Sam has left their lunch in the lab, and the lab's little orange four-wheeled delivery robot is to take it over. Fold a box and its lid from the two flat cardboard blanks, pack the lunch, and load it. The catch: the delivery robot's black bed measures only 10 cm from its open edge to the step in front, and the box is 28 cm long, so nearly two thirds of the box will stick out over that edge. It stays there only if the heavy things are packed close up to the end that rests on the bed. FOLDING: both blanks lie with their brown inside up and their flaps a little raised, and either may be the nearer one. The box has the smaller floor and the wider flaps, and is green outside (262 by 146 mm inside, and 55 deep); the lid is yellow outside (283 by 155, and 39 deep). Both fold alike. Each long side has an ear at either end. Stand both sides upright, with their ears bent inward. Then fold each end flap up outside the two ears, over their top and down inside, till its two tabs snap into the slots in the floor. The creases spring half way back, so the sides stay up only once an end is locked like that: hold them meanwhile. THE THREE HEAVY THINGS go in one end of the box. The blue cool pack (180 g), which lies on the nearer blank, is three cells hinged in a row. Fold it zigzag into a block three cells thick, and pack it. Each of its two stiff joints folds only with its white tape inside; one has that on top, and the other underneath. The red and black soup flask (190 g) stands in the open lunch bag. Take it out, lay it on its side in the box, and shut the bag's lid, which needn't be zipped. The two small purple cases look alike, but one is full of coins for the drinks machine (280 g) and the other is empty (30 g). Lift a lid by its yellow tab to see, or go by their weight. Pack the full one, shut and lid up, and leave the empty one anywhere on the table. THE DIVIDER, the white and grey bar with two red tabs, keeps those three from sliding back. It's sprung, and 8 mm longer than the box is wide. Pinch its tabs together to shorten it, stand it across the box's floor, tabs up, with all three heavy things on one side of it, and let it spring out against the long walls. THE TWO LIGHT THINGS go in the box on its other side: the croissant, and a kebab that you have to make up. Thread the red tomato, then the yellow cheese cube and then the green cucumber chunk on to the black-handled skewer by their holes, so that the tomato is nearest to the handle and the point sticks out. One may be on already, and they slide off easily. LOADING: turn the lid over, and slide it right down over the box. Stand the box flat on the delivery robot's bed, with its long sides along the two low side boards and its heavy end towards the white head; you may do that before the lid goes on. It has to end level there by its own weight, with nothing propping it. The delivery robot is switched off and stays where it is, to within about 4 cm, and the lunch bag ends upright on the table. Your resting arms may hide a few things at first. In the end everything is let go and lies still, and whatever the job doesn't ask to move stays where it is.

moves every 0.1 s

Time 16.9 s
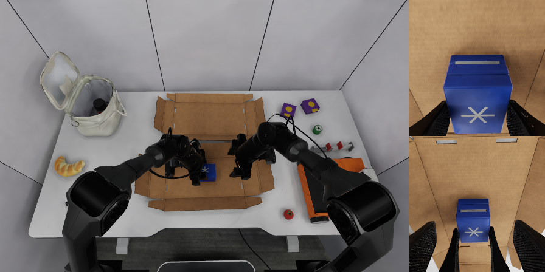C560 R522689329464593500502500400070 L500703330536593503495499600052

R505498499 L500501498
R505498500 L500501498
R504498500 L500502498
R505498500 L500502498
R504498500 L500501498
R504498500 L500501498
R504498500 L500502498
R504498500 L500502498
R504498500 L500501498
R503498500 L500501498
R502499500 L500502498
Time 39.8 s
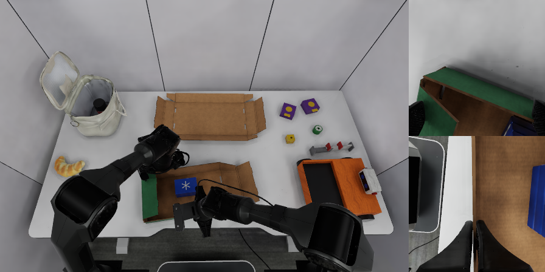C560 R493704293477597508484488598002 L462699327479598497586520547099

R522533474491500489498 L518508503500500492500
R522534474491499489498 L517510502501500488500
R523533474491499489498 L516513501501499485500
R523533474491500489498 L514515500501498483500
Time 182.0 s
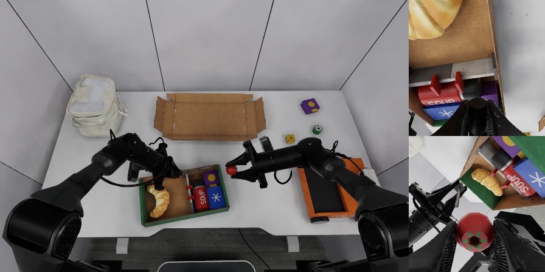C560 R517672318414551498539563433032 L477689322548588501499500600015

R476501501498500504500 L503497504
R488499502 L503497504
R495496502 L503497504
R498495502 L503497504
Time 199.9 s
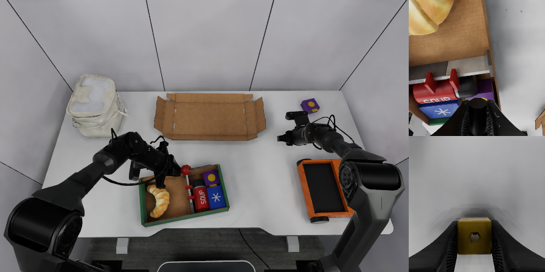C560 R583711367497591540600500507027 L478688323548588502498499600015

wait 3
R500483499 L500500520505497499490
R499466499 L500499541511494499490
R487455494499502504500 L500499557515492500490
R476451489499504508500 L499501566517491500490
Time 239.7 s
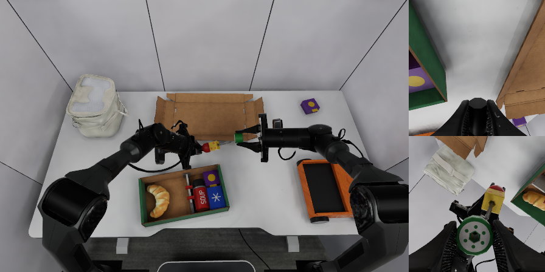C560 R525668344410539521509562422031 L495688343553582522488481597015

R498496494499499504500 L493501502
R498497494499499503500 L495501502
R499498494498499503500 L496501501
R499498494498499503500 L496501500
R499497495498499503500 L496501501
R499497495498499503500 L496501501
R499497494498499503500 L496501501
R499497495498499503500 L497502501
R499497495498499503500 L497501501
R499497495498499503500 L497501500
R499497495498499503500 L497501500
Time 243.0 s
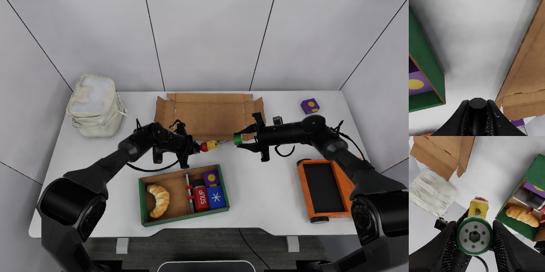C560 R525670343424562519522553418031 L493688344552582523488481597015

R502499509503504479500
R500499509504503485500
R497499509504503490500
R496498509505503494500
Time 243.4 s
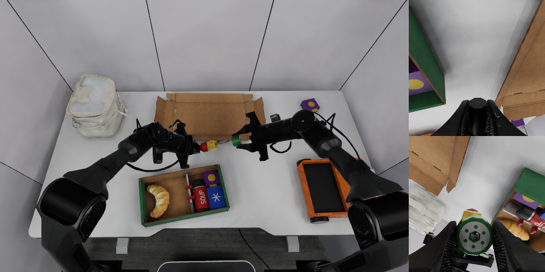C560 R525671343434573519529548417031 L493688344552582523488481597015

R497496509505502496500
R499496509505501497500
R500495509505501498500
R500495509505501498500
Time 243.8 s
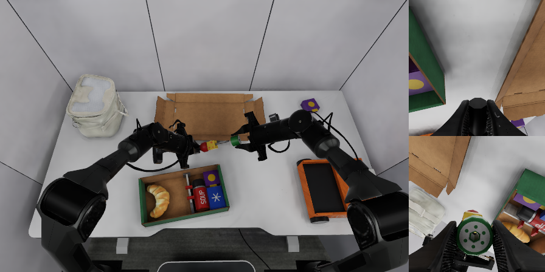C560 R524671343436574520530548417031 L493688344552582523488481597015

R500496508504501498500
R500496508504501498500
R500496508504501498500
R500496508504501498500
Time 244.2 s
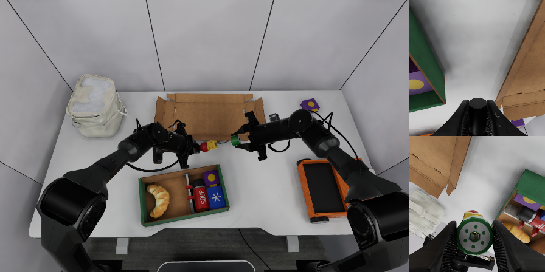C560 R524671343436574520529548417031 L493688344552582523488481597015

R500496508504501499500
R500496507504501499500
R500497507504501498500
R500496507504501499500
R500496507504501499500
R500496507505501499500
R500497507504501499500
R500497507504501498500
R500496507504500498500
R500496507504501499500
R500496507504501499500
R500497507504500499500
R500497507504500499500
R500496507504500499500
R499496506504501499500
R499497506504501499500
R500497507504501499500
R498497509504501499500
R497498511504501499500
R497498511504501499500
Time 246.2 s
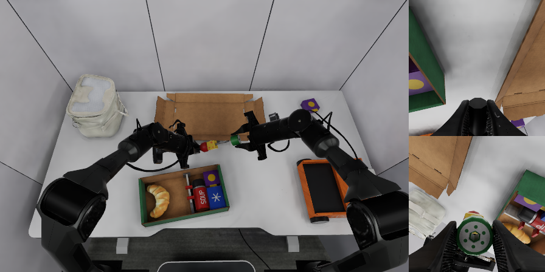C560 R524671343436574520530548417031 L493688344552582523488481597015

R497497510504501499500
R498496509504501499500
R499496509504501499500
R499496509504501499500
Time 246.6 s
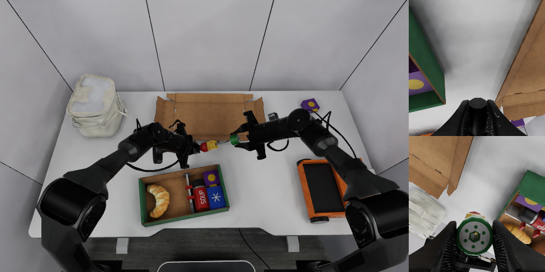C560 R523671344436574520530548417031 L493688344552582523488481597015

R499496508504501499500
R499496508504501499500
R499496508504501499500
R499496508504501499500
R499496508504501499500
R499496508504501499500
R500497507504501499500
R500499504
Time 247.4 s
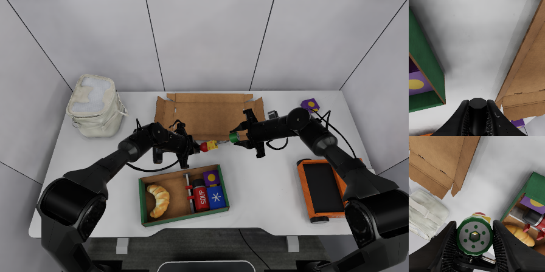C560 R523670346436574523529550418031 L493688344552582523488481597015

R501500502
hold
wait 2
R501502499
R501503497
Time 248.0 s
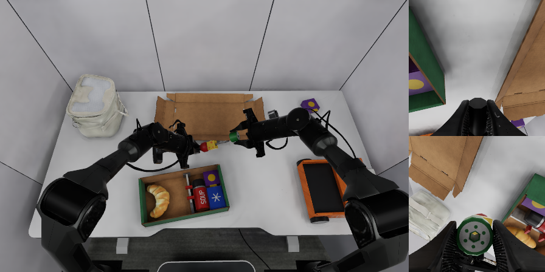C560 R523670346437574523529551419031 L493688344552582523488481597015

R501503497
R500503496
R500501497
R500500497
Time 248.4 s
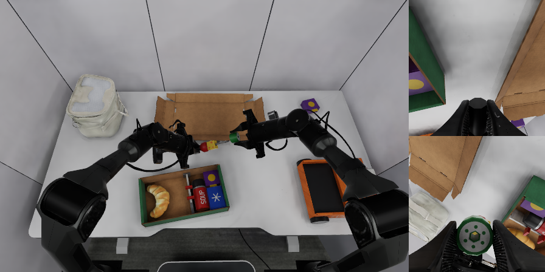C560 R523671346437574524529551419031 L493688344552582523488481597015

R500499497
R500499497
R500500498
R500500497
R500499497
R500500498
R500499498
R500499497
R500499498
R500499498
R500499498
R500499498
R500499497
R500499498
R500499498
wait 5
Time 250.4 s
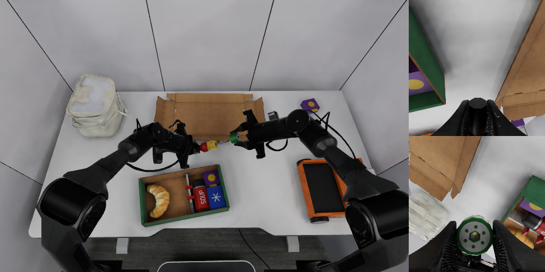C560 R523671345437574524530551419031 L493688344552582523488481597015

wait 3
R498500499
R497501498
R497501498
R498500499
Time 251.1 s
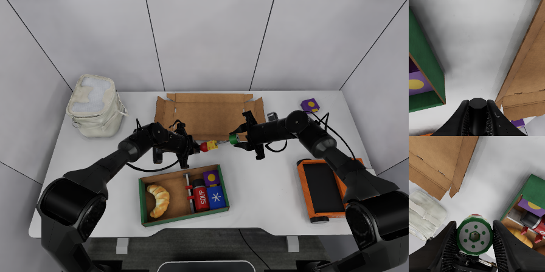C560 R523672345437574523530551419031 L493688344552582523488481597015

hold
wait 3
R497501501
R495503501
R490505501
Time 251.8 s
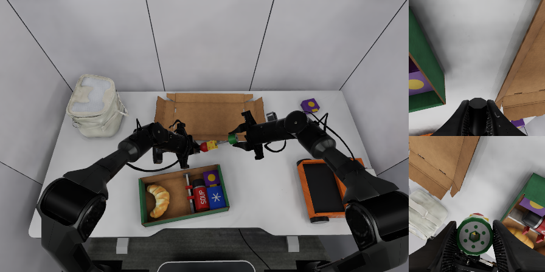C560 R522671345437574524530552420031 L493688344552582523488481597015

R487508500
R486511500
R486513501
R488512501
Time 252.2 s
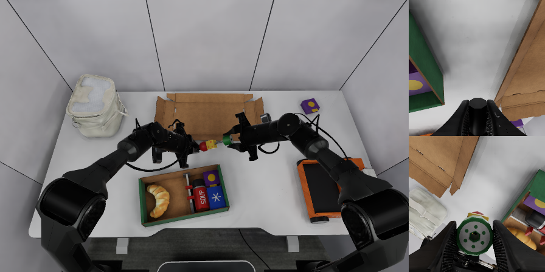C560 R517673344437574524530552420031 L493688344552582523487481597015

R492509501
R494509501
R493509501
R492509501
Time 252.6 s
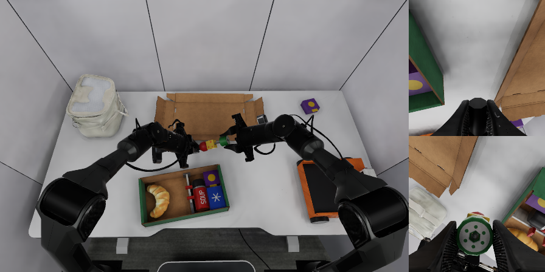C560 R515674344437574524530552420031 L493688344552582523487481597015

R492509501
R494508501
R496507502
R498506502
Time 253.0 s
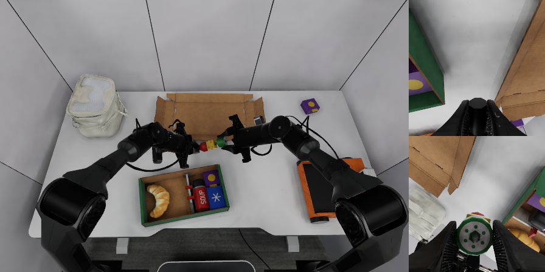C560 R513676344437574524530552420031 L493688344552582523487481597015

R499505502
R500504502
R500504502
R500504502
R500504502
R500504502
R500504502
R500503502
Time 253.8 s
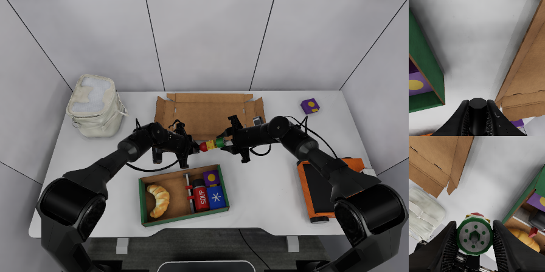C560 R513676344437574523530551419031 L493688344552582523487481597015

R500502501
hold
R501501501
R501502501
R501502501
hold
R501502501
R501501501
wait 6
R500501501500500500521
R500501501500500500521
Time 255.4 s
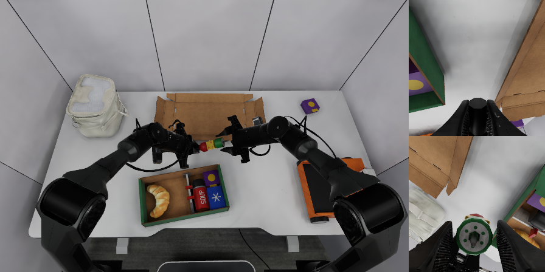C560 R512677344437574523530551419045 L493688344552582523487481597015

R500500501500500500513
R501497501
R501496500
R500496500
R500496500
R503494500
R505492499
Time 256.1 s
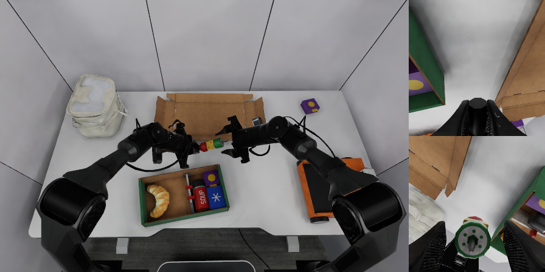C560 R513678344437574523530550419052 L493688344552582523487481597015

R511485497
R517479494
R524471491 L499501499501503500490
R528468487 L498501498501505501490
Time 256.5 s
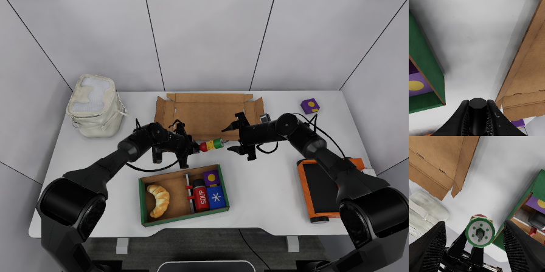C560 R518672345437574525528551419052 L493688344552583522489480597015

R532467486500497498500 L496501496501509501490
R535467485501495497500 L495501494500511501490
R526477485504489492500 L493502492501517501490
R517486485507483487500 L492502492501520501490
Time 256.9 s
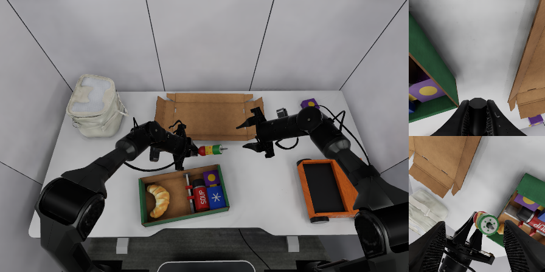C560 R528665343440576524534551421052 L492688341553583516505479598015

R507497485510477481500 L491502489502526501490
R501503484512473478500 L489504486502531500490
R497507484513471476500 L488505485503533502490
R496510484513470476500 L488505484505533505490
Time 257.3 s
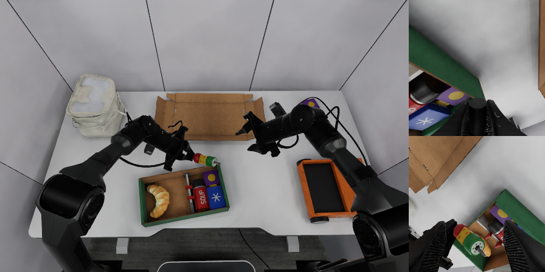C560 R529666339452586520564549441052 L488688337554584501537475590015

R496512485512469475500 L488505485507531509490
R496513486510468475500 L486506486510530512490
R497513487510468475500 L486507486512528516490
R498513487509468474500 L487506486514527518490
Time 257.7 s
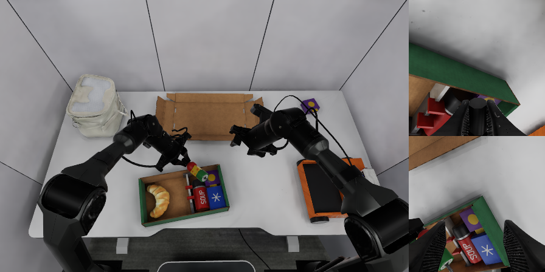C560 R527670336467593517587537468052 L485690333544590494563474573015

R497514486509469475500 L487503487516527520490
R497514486509470475500 L487503488517527521490
R495517484508472477500 L486505488516526521490
R495520482507474478500 L485506489516526521490
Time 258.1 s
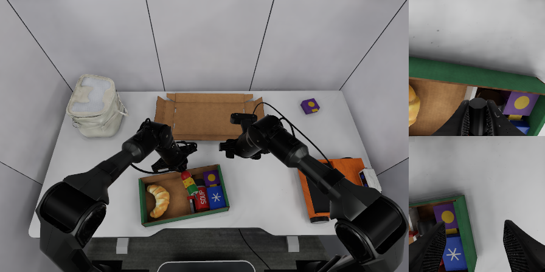C560 R525675332487597520599512506052 L481691328519598500589482542015

R500525477504481485500 L482510487511523520490
R504527474503486492500 L479515483507520519490
R524514475503489500500 L484512488504512513490
R541497478504490505500 L491507495502506507490
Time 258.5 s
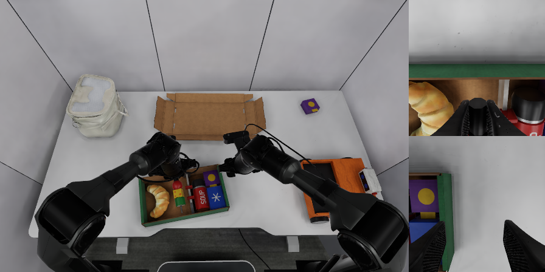C560 R526684325493598520598502520052 L476694323502600504597497522015

R555483482507492508500 L497501501502502502490
R560478483509494509500 L499500502
R562478482513496509500
R563478482517498508500
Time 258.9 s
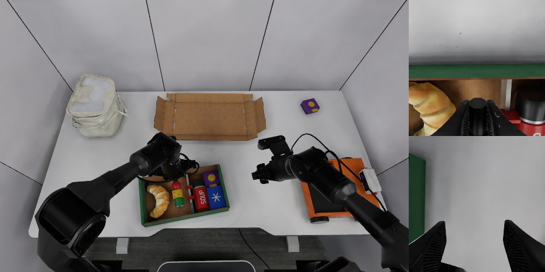C560 R549677319482594529596510527052 L476694322501600504598498521015

R563479483521501505500
R562479484523504502500
R563479484525508497500
R563479484527510494500
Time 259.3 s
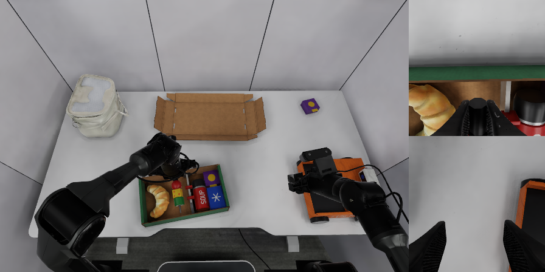C560 R571670314483583553597506522052 L476694323501600505598498520015

R541485489519507494500
R519492494511503496500
R504496498504500499500
R500498498
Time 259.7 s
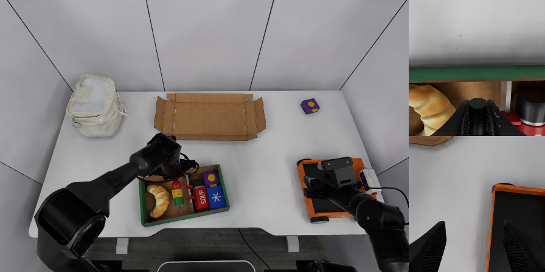C560 R579668313488577563598500518052 L476694323501600505598498520015

R499499498
R499499498
R499499498
R499499498
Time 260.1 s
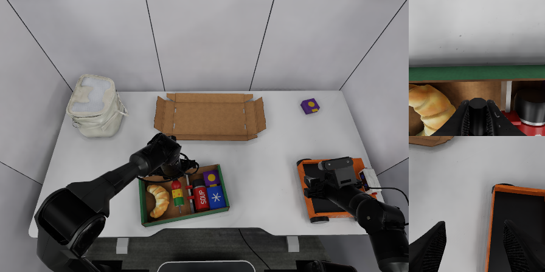C560 R579668313488577563598500518052 L476694323501600505598498520015

R499499498
R499499498
R499499498
R498499498
R498499498
R498499498
R498499498
R498499498
R499500498
R499500498
R499500498
R498500498
R498500498
R499500498
R499500498
R499500498
R499500498
R498500498 L500510500
R499500498 L500521500
R499500498 L500519500
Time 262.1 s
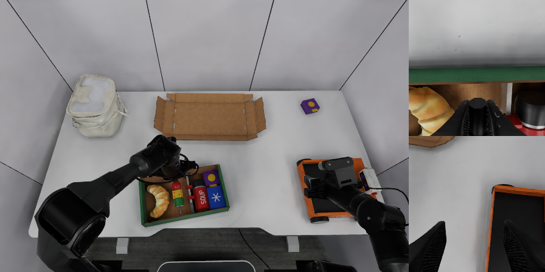C560 R579667313488577563598500518052 L476697323502600506598497520015

R499500498 L500522501
R499500498 L499522500
R499500498 L499522500
R499501498 L499520500
